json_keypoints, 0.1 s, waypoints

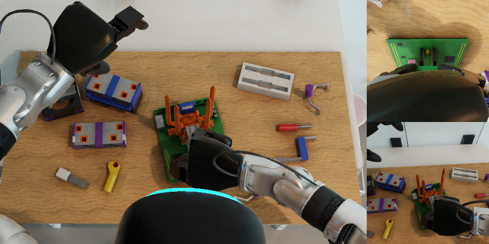R 270 1 52, 46 15 -88, -31 95 0, 29, tips -30 66 135, -30 101 127, -56 40 57. L 380 130 225, 41 -39 -82, 56 -60 57, 79, tips 11 38 133, 9 130 136, 43 42 57. Camera 0 0 859, 38 4 -92, 9 -100 -1
{"right": {"points": [215.0, -17.2, 157.1, 277.3, -21.8, 51.8, 262.1, 24.5, 52.0], "thumb": [-30.4, 65.8, 135.2], "index": [-29.6, 101.3, 127.0], "middle": [-56.3, 40.4, 56.8]}, "left": {"points": [330.3, 177.0, 323.3, 407.4, 100.2, 252.7, 352.1, 159.5, 196.6], "thumb": [11.2, 38.0, 132.9], "index": [9.4, 129.7, 136.3], "middle": [43.5, 42.1, 57.1]}}

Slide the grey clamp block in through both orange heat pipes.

{"right": {"points": [227.4, -13.9, 157.4, 284.8, -4.3, 52.0, 278.5, 14.7, 52.2], "thumb": [-30.4, 65.9, 135.1], "index": [-29.7, 101.7, 127.1]}, "left": {"points": [329.6, 176.8, 323.0, 408.4, 98.3, 254.5, 350.5, 159.9, 195.2], "thumb": [10.9, 39.0, 133.0], "index": [9.2, 128.5, 136.4]}}
